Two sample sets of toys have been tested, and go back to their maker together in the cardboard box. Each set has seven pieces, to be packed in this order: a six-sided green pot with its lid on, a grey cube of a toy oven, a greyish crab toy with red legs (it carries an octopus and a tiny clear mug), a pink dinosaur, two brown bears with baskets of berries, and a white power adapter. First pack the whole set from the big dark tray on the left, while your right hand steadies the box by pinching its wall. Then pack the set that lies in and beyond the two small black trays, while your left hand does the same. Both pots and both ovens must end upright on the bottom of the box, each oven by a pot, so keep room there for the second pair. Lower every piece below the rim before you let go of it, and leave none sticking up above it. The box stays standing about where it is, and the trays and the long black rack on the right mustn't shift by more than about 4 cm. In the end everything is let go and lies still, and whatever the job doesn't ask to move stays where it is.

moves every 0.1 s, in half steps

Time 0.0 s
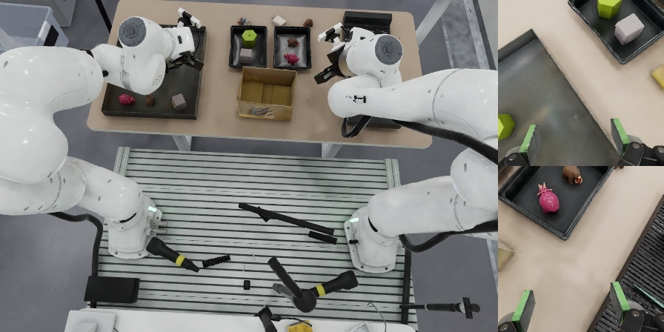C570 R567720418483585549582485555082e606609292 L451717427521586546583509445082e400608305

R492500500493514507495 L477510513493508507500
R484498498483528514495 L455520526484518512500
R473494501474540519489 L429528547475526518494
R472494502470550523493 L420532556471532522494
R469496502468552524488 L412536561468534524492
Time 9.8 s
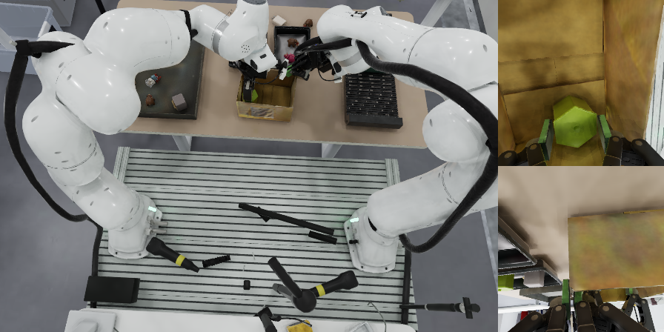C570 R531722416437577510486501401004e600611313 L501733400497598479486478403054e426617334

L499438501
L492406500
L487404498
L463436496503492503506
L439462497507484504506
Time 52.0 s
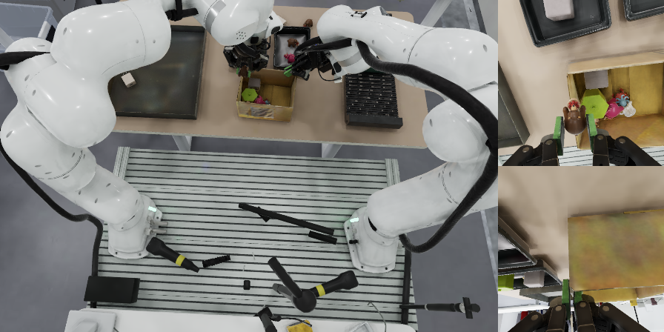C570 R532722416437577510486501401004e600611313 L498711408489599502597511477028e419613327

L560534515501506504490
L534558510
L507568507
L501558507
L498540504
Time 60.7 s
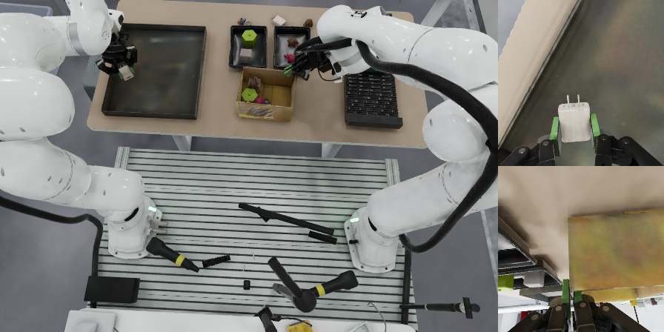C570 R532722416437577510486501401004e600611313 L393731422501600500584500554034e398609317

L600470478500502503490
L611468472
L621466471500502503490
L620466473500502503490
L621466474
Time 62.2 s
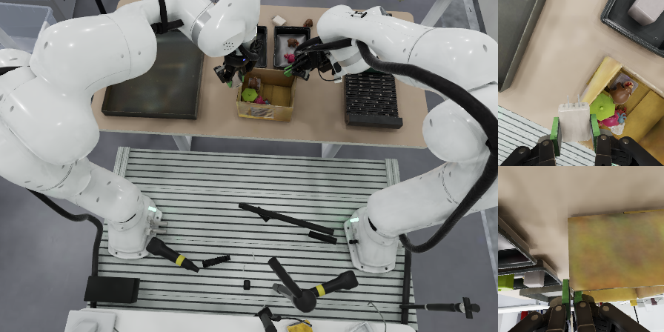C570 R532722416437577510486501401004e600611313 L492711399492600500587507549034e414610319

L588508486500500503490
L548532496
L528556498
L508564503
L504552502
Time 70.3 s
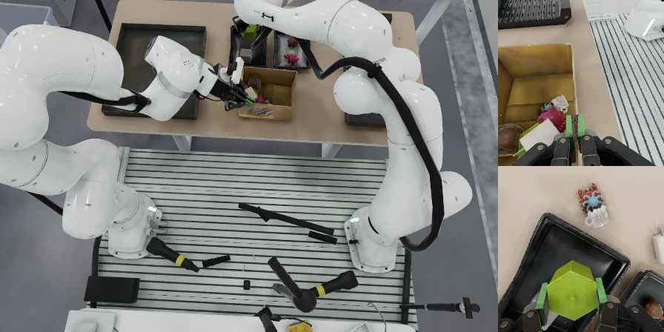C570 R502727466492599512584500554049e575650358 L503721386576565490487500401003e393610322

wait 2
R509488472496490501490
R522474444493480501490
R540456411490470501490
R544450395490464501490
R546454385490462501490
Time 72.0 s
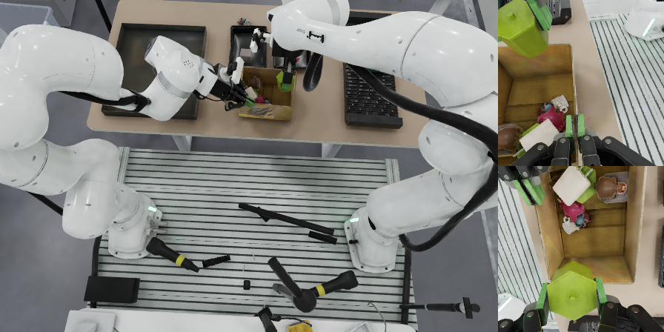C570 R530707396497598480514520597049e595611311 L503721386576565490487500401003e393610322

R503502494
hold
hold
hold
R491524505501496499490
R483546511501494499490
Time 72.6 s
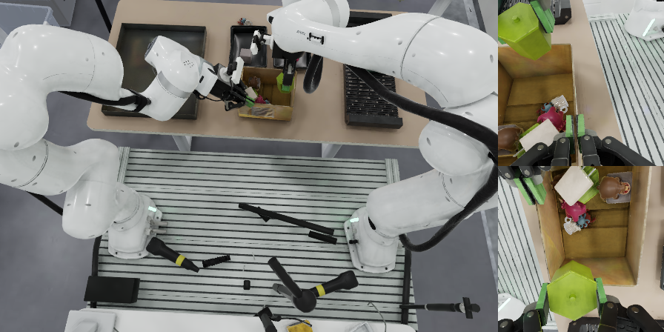C570 R530708396497598480513520597049e596611311 L503721386576565490487500401003e393610322

R484572509
R496576507
R503572503
R501566501
R500552503
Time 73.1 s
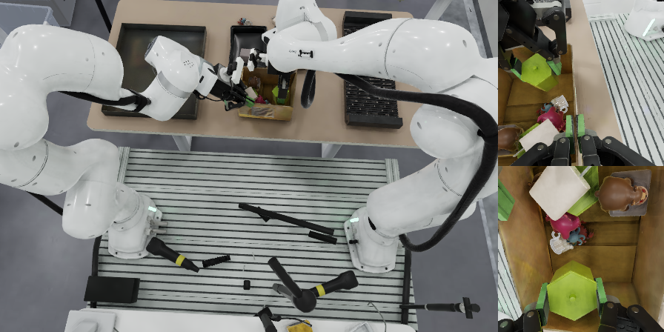C570 R528728397497598480511520597049e594613319 L503721386576565490487500401003e393610322

R500538503
R500526503
R500524503
R500516503500500500514
R500504503500500500505
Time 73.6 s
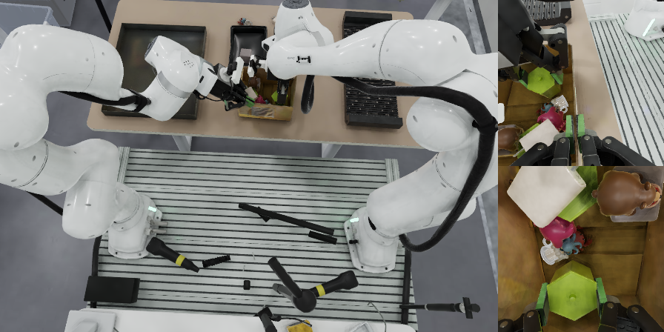C570 R528734397497598480511520597049e593615323 L503721386576565490487500401004e393610322

R500498503500500500505
hold
hold
hold
hold
R500468503
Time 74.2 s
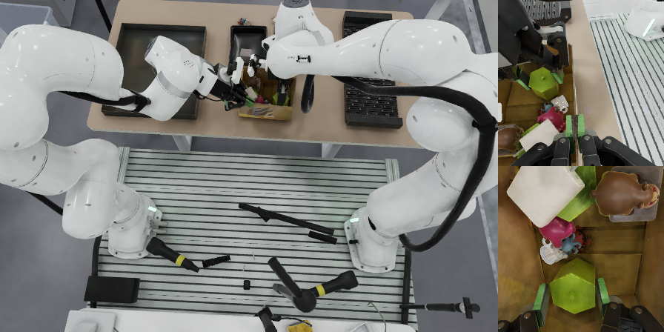C570 R528733397497598480511520597053e593614322 L503721386576565490487500401004e393610322

R498436504
R495408510
R492406515
R483440532500518497500
R477466543502538496500
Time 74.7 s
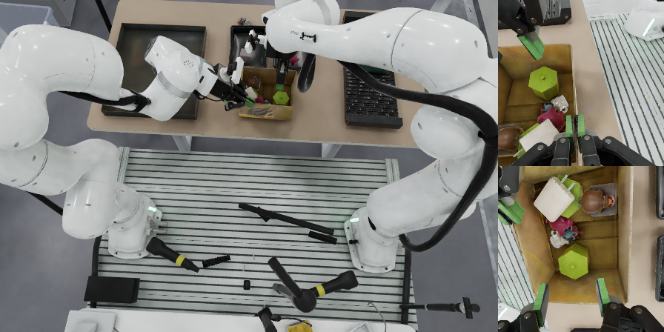C570 R525713402496598481521519596053e594614320 L503721386576565490487500401004e393610322

R464496558504552493508
R457500571504560493508
R451502576504560493508
R454506576506560492500
R457512571506562492500
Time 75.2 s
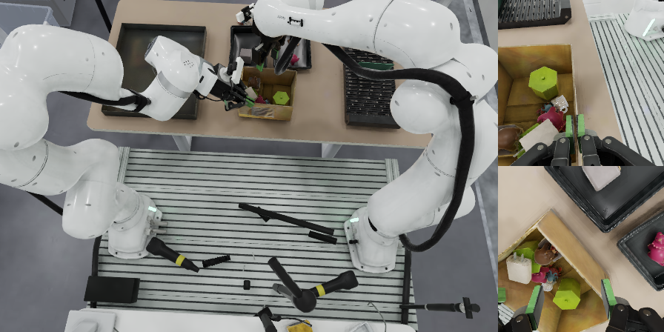C570 R514714420494599488570513570064e589621334 L503721386576565490487500401004e393610322

R456516567506562492500
R460526568503562492500
R460534568500562492500
R463542563497560491500
R464544561499560490500
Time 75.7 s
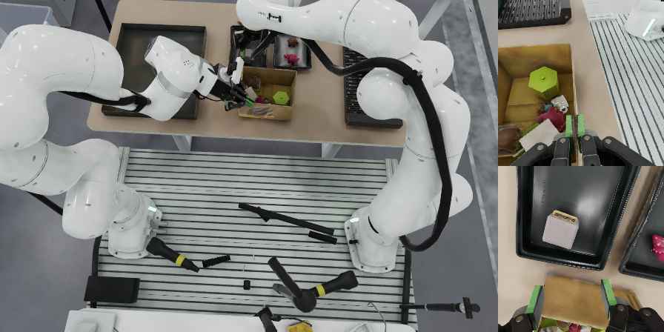C570 R505722435495600492597507524064e580633347 L503721386576565490487500401004e393610322

R467544556500558492500
R469544551500554492500
R479530536500538494500
R484518526500524497500
R493504513500512500500
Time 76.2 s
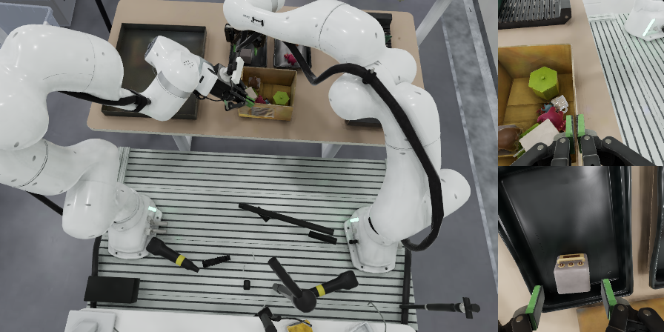C570 R498732445498600494598500482064e570649355 L503721386576565490487500401004e393610322

R500500506
hold
hold
hold
R501514499
R502528496500498500500
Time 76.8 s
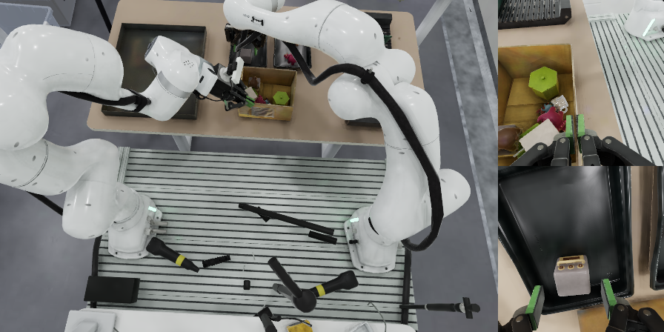C570 R498734445498600493598500482064e570650356 L503721386576565490487500401004e393610322

R502532496
R500524500
R501508501500500500466
R500502500500500500466
R499500501500500500469
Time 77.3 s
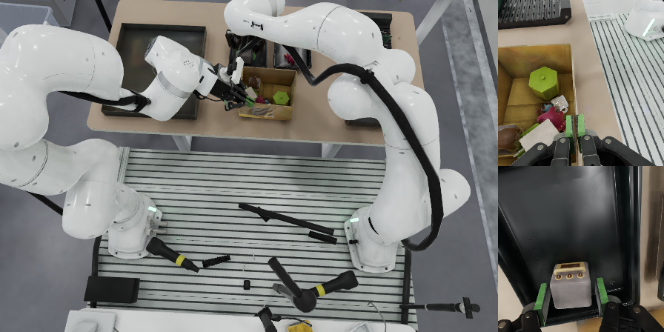C570 R498738445498600493598500482051e570650356 L503721386576565490487500401004e393610322

R499500501500500500479
R500502500500500500488
R500502500500500500489
R500502500500500500489
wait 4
R500484500
R500466500
R500444500
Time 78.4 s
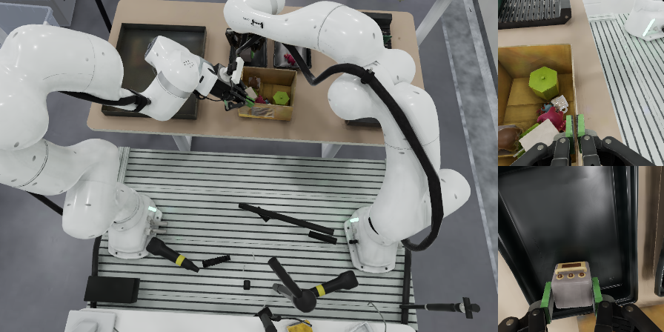C570 R498734445498600493598501482041e570650356 L503721386576565490487500401004e393610322

R501434499
R500462497
R500488497
hold
hold
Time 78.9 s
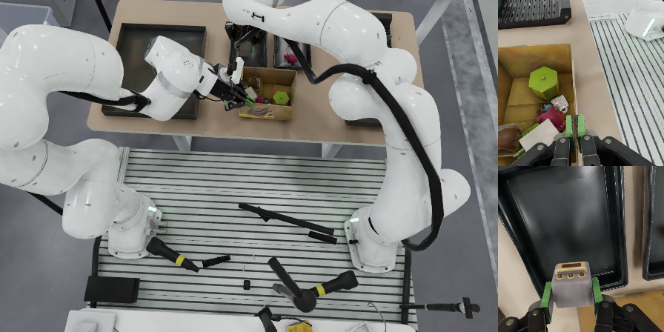C570 R498728445499600493598500482041e570649355 L503721386576565490487500401004e393610322

R500494500
R500496500
hold
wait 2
R513474482
R525448463500496500490
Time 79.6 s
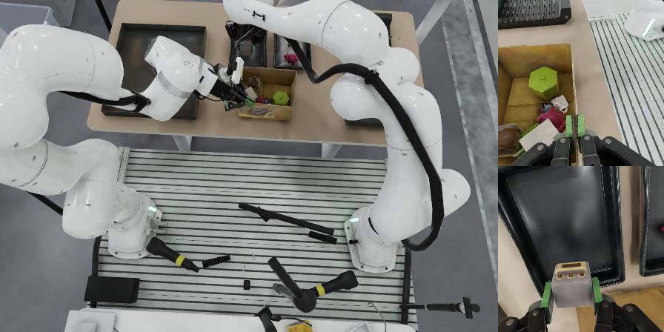C570 R499724443499600493599500483041e572645352 L503721386576565490487500401004e393610322

R544420436
R552414424501496501490
R565442406501494501490
R571466395501494501490
R570502399501494501490
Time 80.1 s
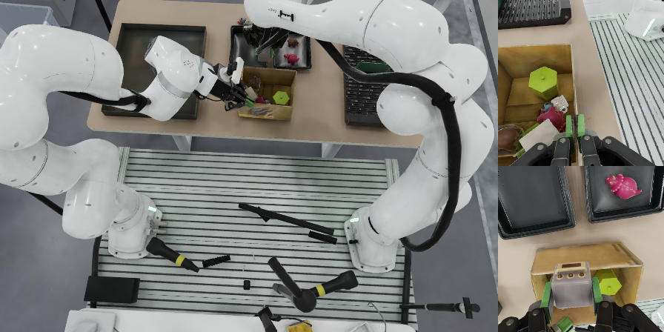C570 R515707421499600493599500488041e585621333 L503721386576565490487500401004e393610322

R561516410
R539548442500496500490
R521570467
R504590493
R500592500
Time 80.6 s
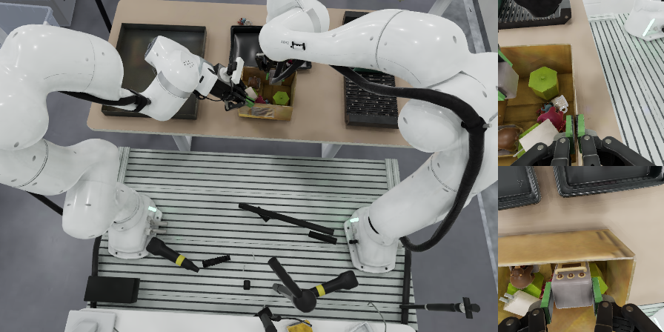C570 R523720409499600493599500490041e590615323 L503721386576565490487500401004e393610322

R498570504
R500552503
R499534501
R500532500
R499520501503500500514
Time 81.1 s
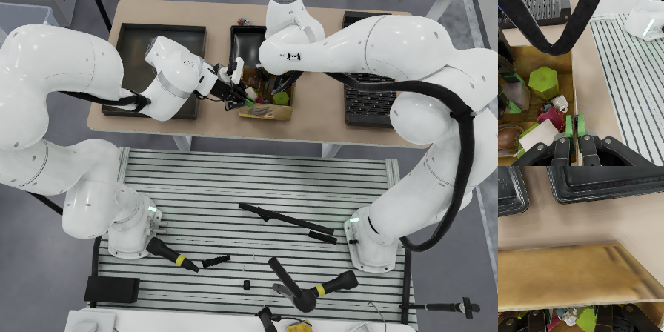C570 R523735409498600493599501490041e588618327 L503721386576565490487500401004e393610322

R500506503503500500505
R499498501501500499505
hold
hold
hold
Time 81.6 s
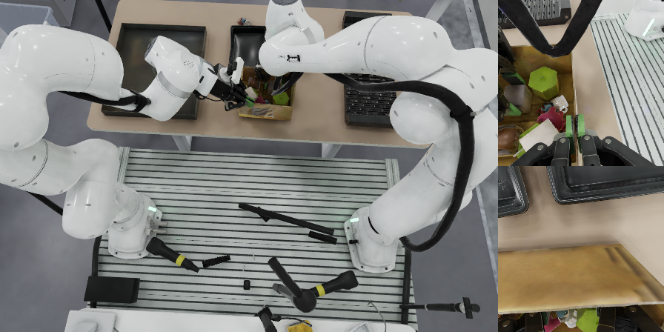C570 R523735409499600493599501490046e588618327 L503721386576565490487500401004e393610322

hold
hold
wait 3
R500466500
R501432501
R500406503
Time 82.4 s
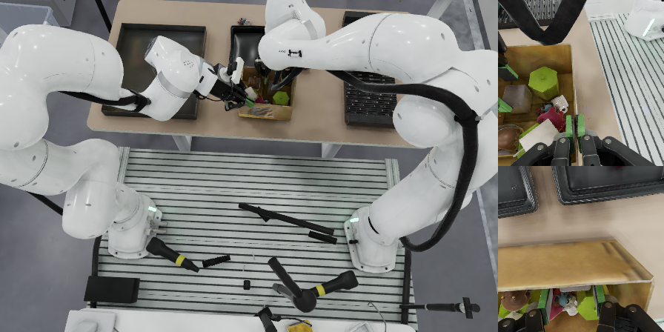C570 R523726410499600495599500490046e589617326 L503721386576565490487500401004e393610322

R498408507
R487450539504496502507
R481482565511492503507
R470516600518490505514
R464522619520490506509
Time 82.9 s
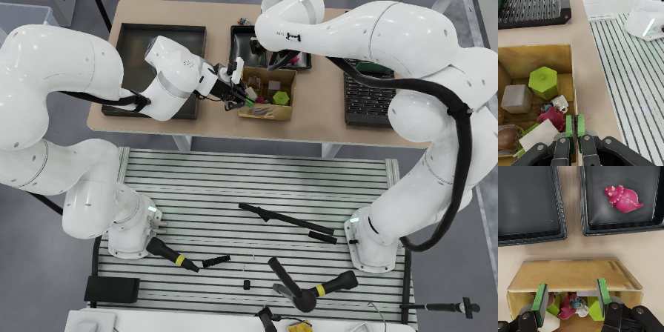C570 R517718427496600505600504495059e587620330 L503721386576565490487500401004e393610322

R461522630521488505516
R461520630521488505509
R458520627521490505516
R459520629521488505509
R459520632523488504507
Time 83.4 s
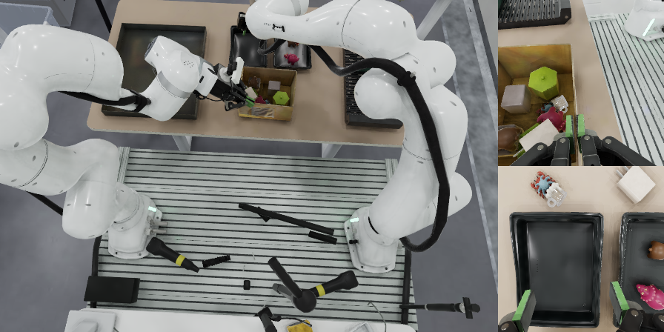C570 R508723458490597522599508506081e580634347 L503721386576565490487500401004e393610322

R459520632521490505500
R462526618520490503500
R466532609520488503500
R474536574515492505500
R486532546510496505500
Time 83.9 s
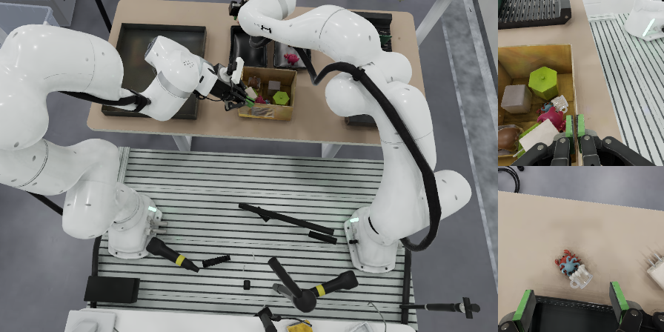C570 R498733487483591538598511517081e572659362 L503721386576565490487500401004e393610322

R497512517
R500496506
R501494499
hold
hold
hold
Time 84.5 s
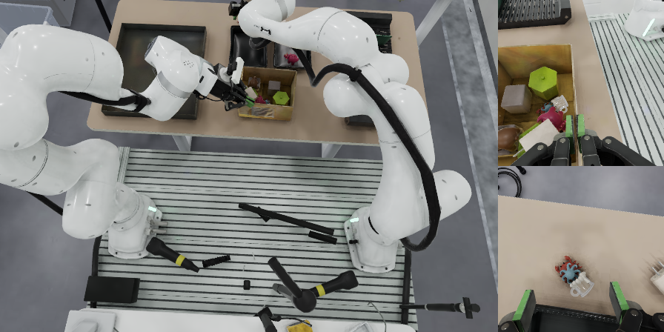C570 R498734489482590539598511518081e571661363 L503721386576565490487500401004e393610322

hold
hold
hold
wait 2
R498522504
R495544510497498500500
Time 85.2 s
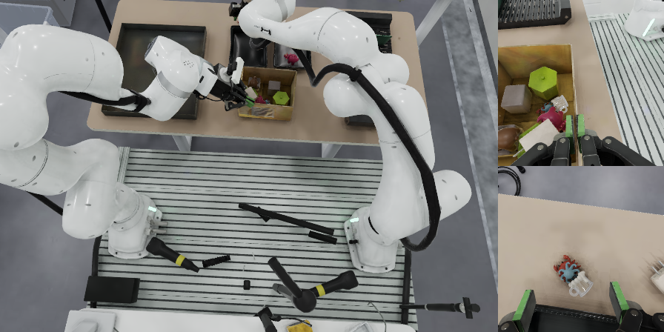C570 R498734488483590539598511518081e572661363 L503721386576565490487500401004e393610322

R494548511
R494532508
R496508501500500500460
R497500500500500500460
R500500500500500500460
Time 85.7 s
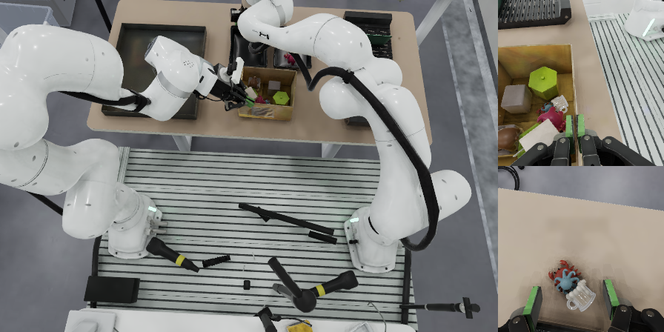C570 R498742490482591538598511519063e570667365 L503721386576565490487500401004e393610322

R499500501500500500460
R499500501500500500460
R499500501500500500464
R500502500500500500469
R500502500500500500470
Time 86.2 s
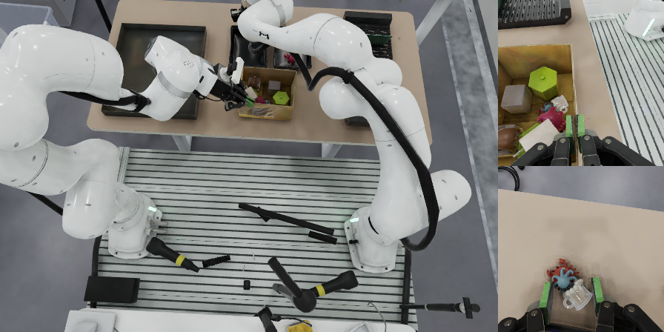C570 R498742490482591538598511519043e570667364 L503721386576565490487500401004e393610322

R500502500500500500470
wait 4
R500484500
R500468500
R500444500
R501432499
R500458497500500500477
R501488499500500500485
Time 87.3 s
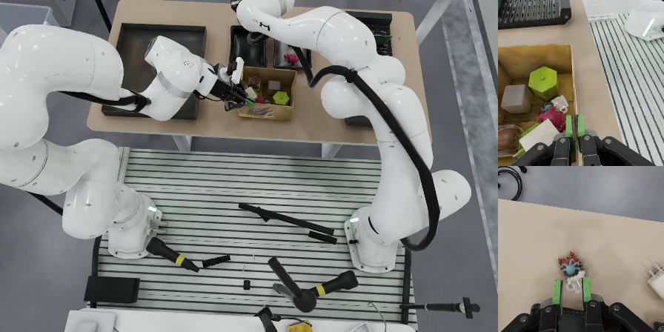C570 R498732490482591538598511519017e571664363 L503721386576565490487500401004e393610322

R500504500500500500492
R500500500
R500500500
hold
R500496500
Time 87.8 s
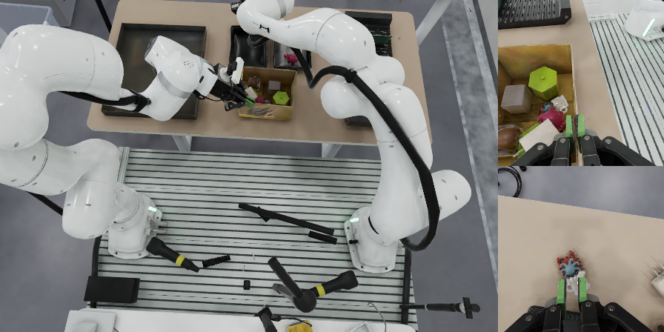C570 R497734490482591538598511519013e571664364 L503721386576565490487500401004e393610322

R501490501500500500540
R501486499500500500540
R503484497500500500540
R504486496500500500540
R504488496500500500540
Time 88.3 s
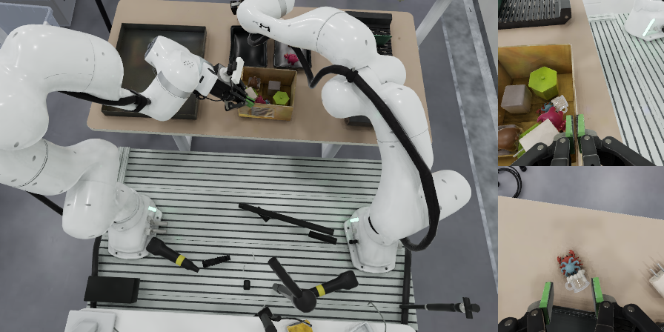C570 R498732489483591538598511519047e571663363 L503721386576565490487500401004e393610322

R504490496500500500537
R503492497500500500529
R501494499500500500520
R500494500501500501511
R500494500
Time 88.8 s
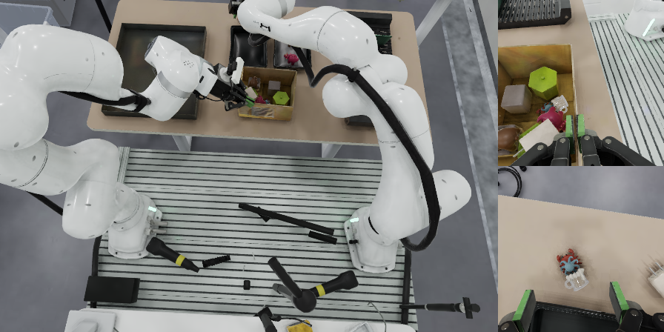C570 R498732489482591538598511519081e571662363 L503721386576565490487500401004e393610322

R501492499
R501494499
hold
hold
hold
